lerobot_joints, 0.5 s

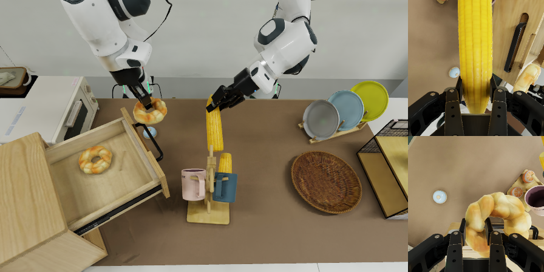R joints 9 7 3 -81 13 87 -111, 554 -193 355, -6 21 -98, 82 56 7, 31. L joints -39 -1 14 -106 -46 124 -32, 558 25 330, 14 -70 -70, 44 -59 67, 40. Camera 1072 -31 892, -59 3 -81, 2 100 2
{"right_j1.pos": 9.1, "right_j2.pos": 7.2, "right_j3.pos": 2.8, "right_j4.pos": -81.0, "right_j5.pos": 13.0, "right_j6.pos": 87.4, "right_j7.pos": -110.9, "right_grip.pos": 36, "left_j1.pos": -38.9, "left_j2.pos": -0.6, "left_j3.pos": 13.6, "left_j4.pos": -105.5, "left_j5.pos": -45.9, "left_j6.pos": 123.8, "left_j7.pos": -32.2, "left_grip.pos": 45}

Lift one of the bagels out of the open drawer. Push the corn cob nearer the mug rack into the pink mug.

{"right_j1.pos": 9.5, "right_j2.pos": 4.3, "right_j3.pos": 3.3, "right_j4.pos": -84.3, "right_j5.pos": 12.4, "right_j6.pos": 87.6, "right_j7.pos": -112.4, "right_grip.pos": 0, "left_j1.pos": -40.6, "left_j2.pos": 5.7, "left_j3.pos": 11.5, "left_j4.pos": -103.2, "left_j5.pos": -49.4, "left_j6.pos": 129.1, "left_j7.pos": -33.0, "left_grip.pos": 0}
